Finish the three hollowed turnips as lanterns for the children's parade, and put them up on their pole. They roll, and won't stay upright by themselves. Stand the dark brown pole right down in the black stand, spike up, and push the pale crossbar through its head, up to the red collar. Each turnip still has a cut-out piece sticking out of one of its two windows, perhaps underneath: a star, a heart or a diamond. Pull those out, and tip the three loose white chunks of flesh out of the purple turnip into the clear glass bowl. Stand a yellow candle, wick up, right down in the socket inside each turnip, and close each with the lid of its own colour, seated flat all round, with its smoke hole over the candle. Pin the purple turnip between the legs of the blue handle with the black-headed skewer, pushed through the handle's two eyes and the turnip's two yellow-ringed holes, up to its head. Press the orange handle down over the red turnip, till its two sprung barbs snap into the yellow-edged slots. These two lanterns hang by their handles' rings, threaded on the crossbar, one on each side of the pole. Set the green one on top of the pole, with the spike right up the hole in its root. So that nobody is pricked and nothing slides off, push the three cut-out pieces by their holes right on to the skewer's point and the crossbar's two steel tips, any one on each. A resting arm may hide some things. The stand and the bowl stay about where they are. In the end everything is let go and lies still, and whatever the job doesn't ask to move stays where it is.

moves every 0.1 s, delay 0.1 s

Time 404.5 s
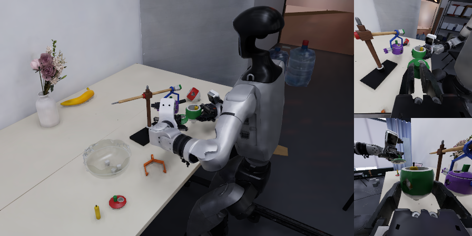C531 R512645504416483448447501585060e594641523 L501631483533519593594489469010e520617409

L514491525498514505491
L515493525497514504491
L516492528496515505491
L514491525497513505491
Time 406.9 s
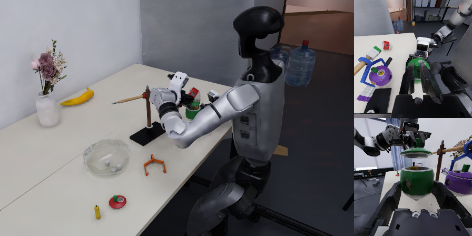C531 R512645504416483448447501585060e594641523 L514628508564538567573498432010e501617434

L501496501
L501497501
L501498501
hold
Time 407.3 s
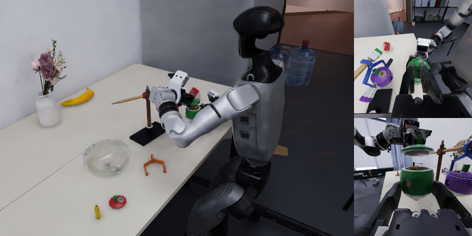C531 R512645504416483448447501585060e594641523 L514627508564538567573499432010e501617434

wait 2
L501502500499500501490
L501505501
L501505501
L501507501498500501490
L501509501
L500508501
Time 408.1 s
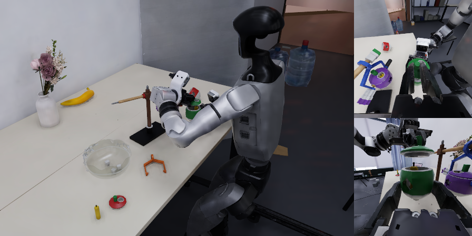C531 R512645504416483448447501585060e594641523 L515628509564539566572499431010e501617435

L499505500
L499504499
L499503499
L499503499
L499503499
L499503499
L499503499
L499503499
L499503499
L499502500
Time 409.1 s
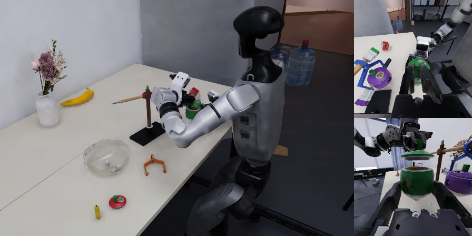C531 R512645504416483448447501585060e594641523 L515629509564539566572499431010e501618435

hold
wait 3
L499502500
L499502499
L499502499
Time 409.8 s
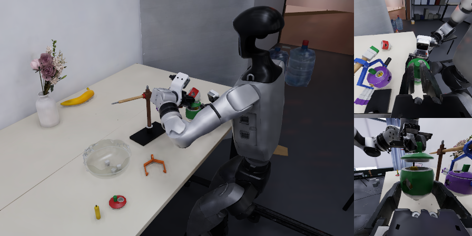C531 R512645504416483448447501585060e594641523 L515629509564540566572499431010e501618435

hold
hold
hold
hold
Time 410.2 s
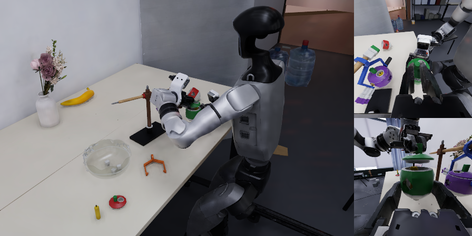C531 R512645504416483448447501585060e594641523 L515630509563540566573499431010e501618435

hold
L500501500
L500502500
L500503500
L500503500
L500503500
L500503500
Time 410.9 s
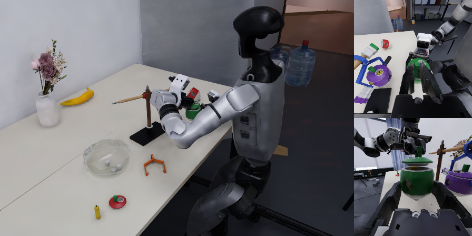C531 R512645504416483448447501585060e594641523 L514631508563540566573499431010e501618435

L501503500
L501503501
L501503501
L501504501
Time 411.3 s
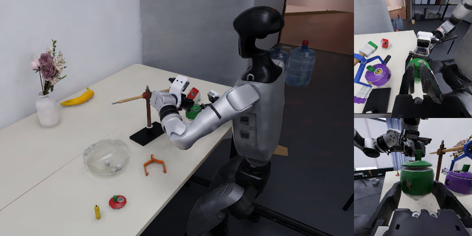C531 R512645504416483448447501585060e594641523 L515632508563540566573499431010e502619434

L501504500
L500503500
hold
hold
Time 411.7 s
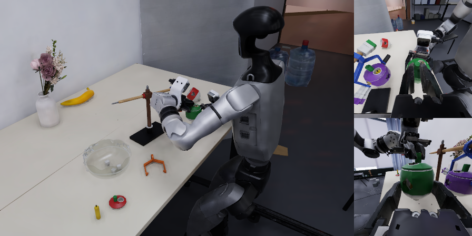C531 R512645504416483448447501585060e594641523 L515633508564539566573499431010e502620434

hold
L501500501500500499517
L501500500500500499517
L500500500500500500513
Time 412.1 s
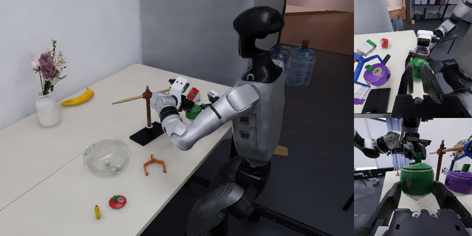C531 R512645504416483448447501585060e594641523 L515633508564539566573499431019e502620435

hold
hold
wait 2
L497492497
L493485493
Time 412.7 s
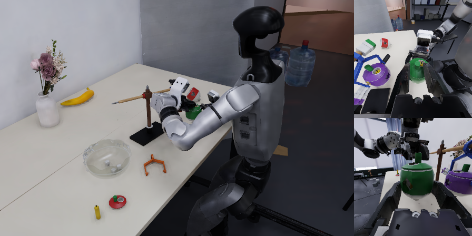C531 R512645504416483448447501585060e594641523 L515633508564539566573499431026e502619434

L491479490
L492477490
L495484494
L498491498
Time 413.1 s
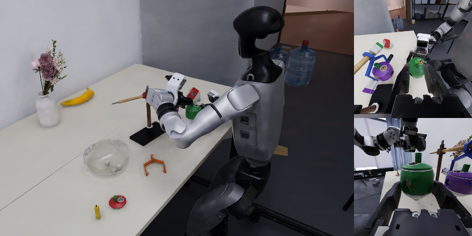C531 R512645504416483448447501585060e594641523 L511628505563540566573499431026e501616433

L500496500
L500497500
L500497500
L500498500
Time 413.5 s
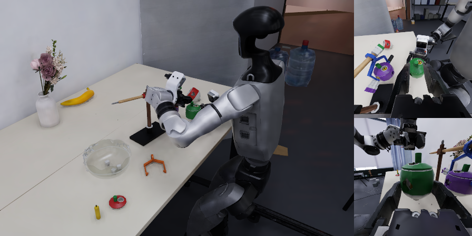C531 R512645504416483448447501585060e594641523 L511627505564540566573499431026e501616432

L500498500
L500498500
L500498500
L500498500
L500498500
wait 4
L488503500506495502500
L476506499512490503500
L467508498517486505500
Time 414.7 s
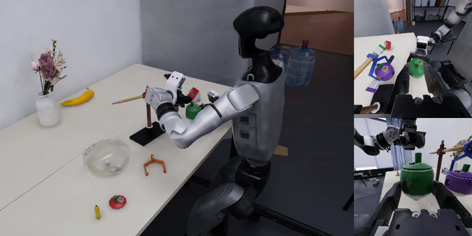C531 R512645504416483448447501585060e594641523 L510627504562537569574501433026e502617432

L464507499518486507500
L465506499519486508500
L464507499518486507500
R493487500500503500490 L469506498516487506500
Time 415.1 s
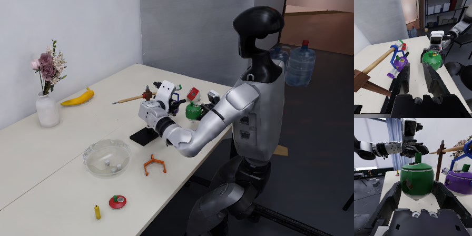C531 R512645504416483448447501585060e594640524 L498630504547524585584518449026e506623429

R485474500500505500490 L473506498513489506500
R480466499500506499490 L477506497511490505500
R485475500500505499490 L484506498508493503500
R485476501500505499490 L485506497508493503500
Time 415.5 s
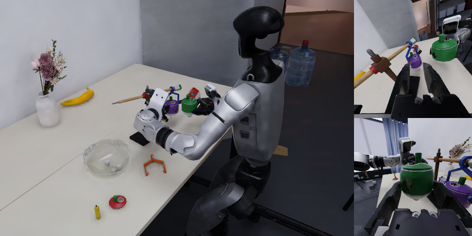C531 R507637504414482452451502587060e593640525 L489631503534511593588530464026e508627431

R482473502500507499490 L484507497508493503500
R478465502500507499490 L481508497510492504500
R484475502499506499490 L486507498506494503500
R483476502499506499490 L493504499503497502500
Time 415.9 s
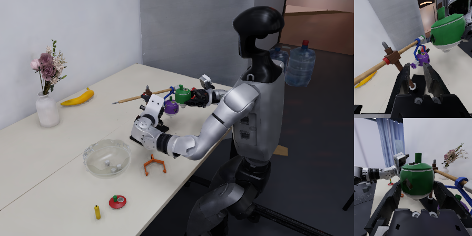C531 R501627504411483459458501591060e588640528 L483632503525502597590536476026e509630434

R480474503499507499490 L500503499
R476467504499508499490 L502502501
R483478503499506498490 L503502501
R481481504499507498490 L503503501
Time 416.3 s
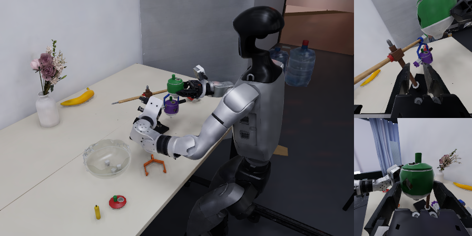C531 R494617504408483466465502594060e580639530 L481633502523500597590538479026e509631435

R477478506500508499490 L503502501
R472471506500509500490 L503502501
R480481507500507499490 L503503501
R477486509500508498490 L503502501
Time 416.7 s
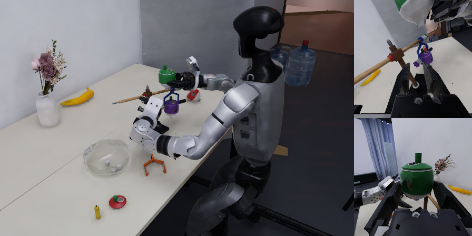C531 R486608505405482473472502596060e569637530 L481633502523500597590538479026e509631435

R474486510501509499490 L503502501
R472483509501509500490 L503502501
R476488511501509500490 L503502501
R483492510501508500490 L503502501
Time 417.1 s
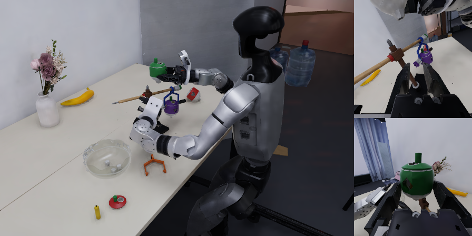C531 R478602506404483480479502598060e560634529 L481633502523500597590538479026e509631435

R485496510501506500490 L503502501
R486498509501505501490 L503502501
R487499508501505501490 L503502501
R489497506502504502490 L503502501
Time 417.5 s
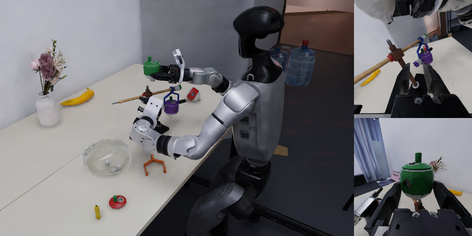C531 R473602509402484486486503599060e556633528 L481633502523500597590538479026e509631435

R490497504502504502490 L502502501
R490497504502503502490
R491497504501503502490
R492496504502503502490
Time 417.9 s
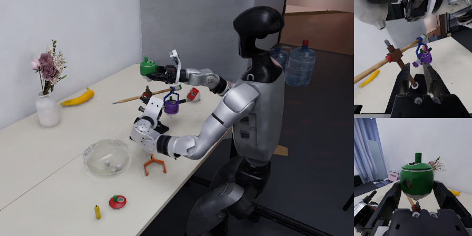C531 R470603510402483490489502599060e554632527 L482633502524500597590538478026e509631435

R495496502502502502490
R497495501
R498494500
R498494500
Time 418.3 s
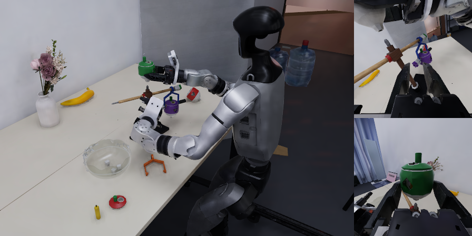C531 R468604510402483491491501600060e554632526 L482633502524501597590538478026e510631435

R499494500
R499495500
R499495500
R499495501
R499494500
R499495501
R499495501
R499495501
R499495501
R499495501
R499495501
R499497501
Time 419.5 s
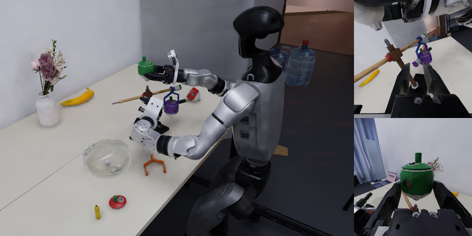C531 R468603510402482491491500600060e553632526 L482633502524501597590538478026e510631435

R500498501
hold
R500498500
R500498501
hold
hold
R500498501
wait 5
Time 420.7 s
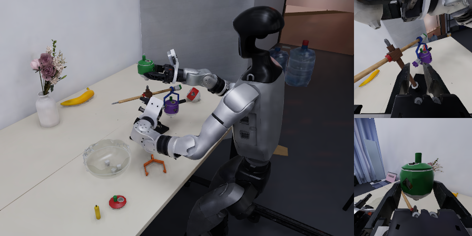C531 R468602510402482491491500600060e553632526 L482633502524501597590538478026e510631435

R500503500
R501506499500499500490
R501507499
R501511499500498499490
R500512499
R500511499500498500490
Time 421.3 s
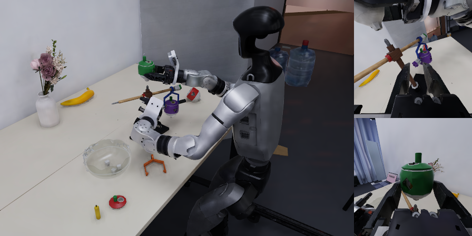C531 R468603510402481490490500599060e554632526 L482633502524501597590538478026e510631435

R500508499
R500505499
R500504499
R500505499
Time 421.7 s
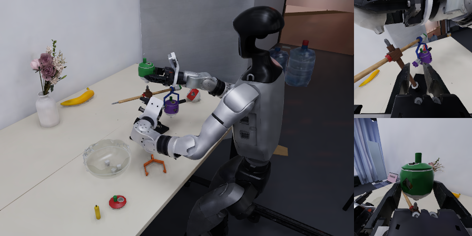C531 R468605510403480489489500599060e555633526 L482633502524501597590538478026e510631435

R501504499
R501504499
R500504499
R500504499
R500504499
R500504499
R500504499
R500504500
R500504500
R500503500
R500503500
R501502500
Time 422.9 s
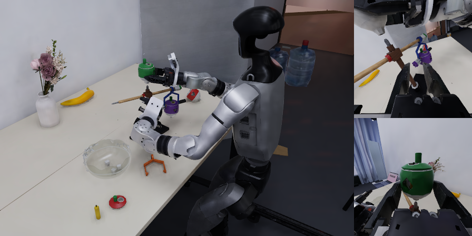C531 R468605510403480489489500599060e555633526 L482633502524501597590538478026e510631435

R501502500
hold
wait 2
R500501499
R500502499
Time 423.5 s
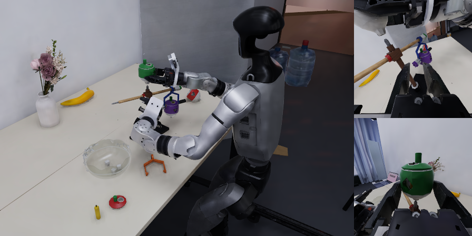C531 R468606510403480489489500599060e555633526 L482633502524501597590538478026e510631435

R500503499
R500503500
R500502501
R500503501
R500503500
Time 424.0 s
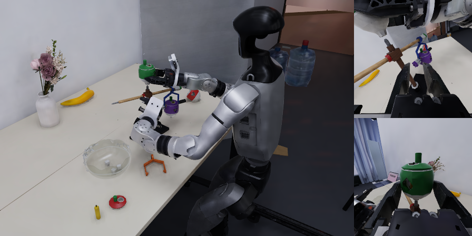C531 R469606510403481489488500599060e555634526 L482633502524501597590538478026e510631435

R500503500
R499503501
R499503501
R499504501
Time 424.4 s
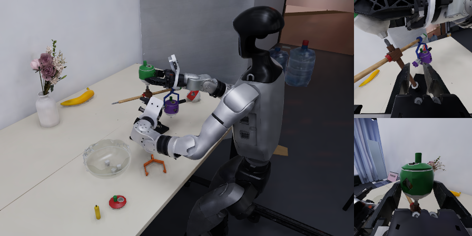C531 R469607510403481489489500599060e556634526 L482633502524501597590538478026e510631435

R500503500
R500503500
R500503500
R500505500
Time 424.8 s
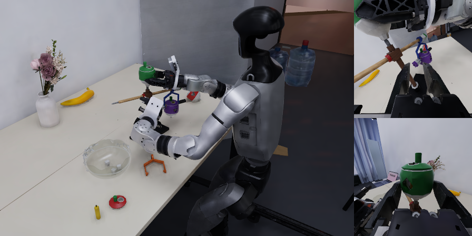C531 R469608510402481489489500599060e556634526 L482633502524501597590538478026e510631435

R499508500
R499508500
R499511500
R499513500
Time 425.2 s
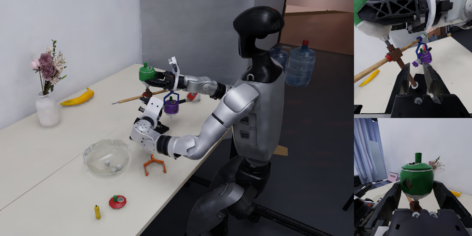C531 R469609510403479489488500599060e557635525 L482633502524501597590538478026e510631435

R499514501500500497490
R498513501500500496490
R499513500500500495490
R499506501
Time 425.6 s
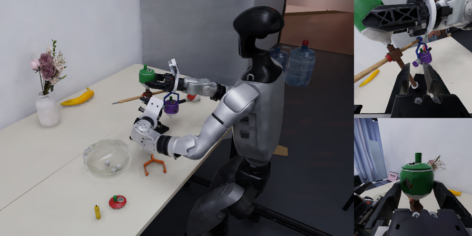C531 R469611510403480488488500599060e557635525 L482633502524501597590538478026e510631435

R500504500
R500503500
R500503500
R500503500
R500503500
R500503500
R500503500
R500503500
R500502500
R500502501
R500502500
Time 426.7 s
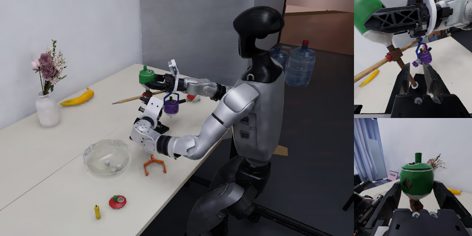C531 R469612510403481488488500599060e557635525 L482633502524501597590538478026e510631435

R500502501
R499502501
R500502501
R500503501
R499502501
R499502501
R500502501
R500502501
R500502501
R499502501
R499502500
R499500500
R498498500
R498499500500501500519
R499499500500500500519
R499498500500500501514
R499498500
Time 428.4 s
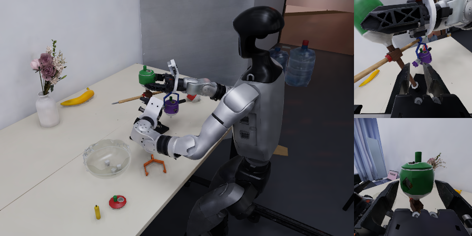C531 R468612510402482489488500599077e557635525 L482633502524501597590538478026e510631435

R499497501
R500497500
R500497500
R515498502
R529499504
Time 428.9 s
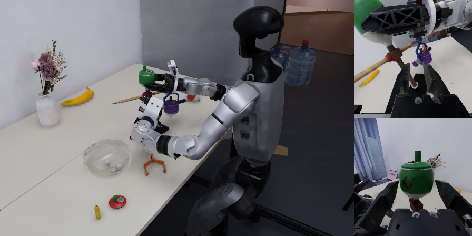C531 R469612510402482489489500599078e558635525 L482633502524501597590538478026e510631435

R525497501
R524491503500501500500
R527492509500502498500
R530491521499505492500
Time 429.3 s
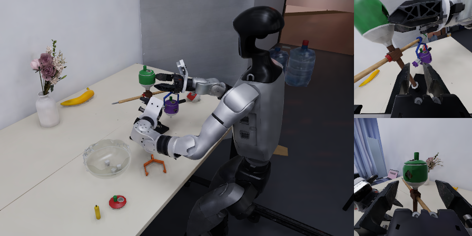C531 R478613512402484490489500599078e565638528 L482633502524501597590538478026e510631435

R527487527497507489500
R521488525497507489500
R520493528497507488500
R520498533497507486500
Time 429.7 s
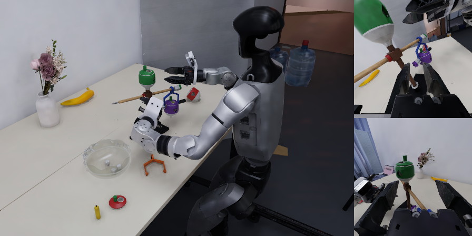C531 R487610520400496497497503600078e569636533 L482633502524501597590538478026e510631435

R518499530497506487500
R518503530496506487500
R519507533495506486500
R517507532495505487500
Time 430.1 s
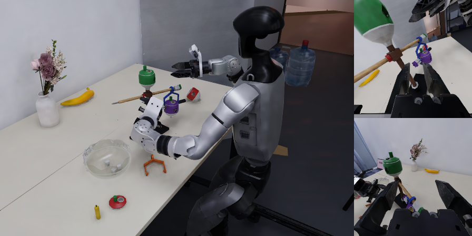C531 R493611531401513505505505600078e570632538 L482633502524501597590538478026e510631435

R517509532495505487500
R517512534495505486500
R516512532495504486500
R515514531495504487500
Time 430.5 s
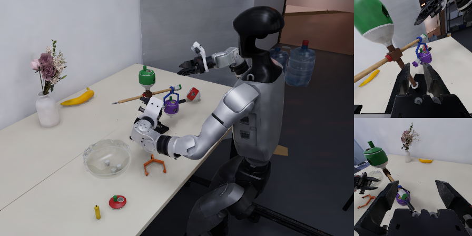C531 R500615542405530510512507599078e574627543 L482633502524501597590538478026e510631435

R516517532495503487500e520480513
R516519533495503487500e522479513
R515522533495503486500
R514523531495503487500
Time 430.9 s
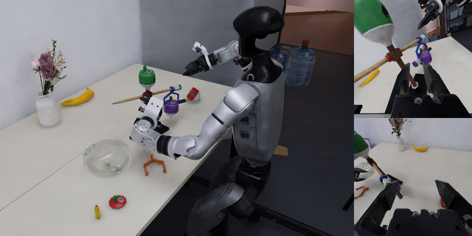C531 R505622552412547510516508598078e580620548 L482633502524501597590538478026e510631435

R516525535497504486500
R517526535498504486500
R517528535499504486500e510480506
R516527535499504487500e507480505
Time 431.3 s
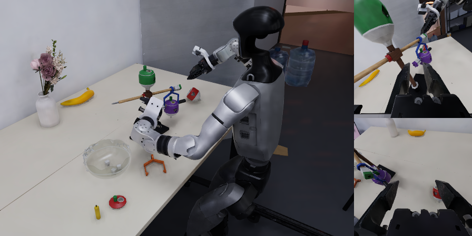C531 R511632562422562509518509598078e583615550 L482633502524501597590538478026e510631435

R509516526500503492500
R509517525501503492500
R512520527501502491500
R514523532502503489500
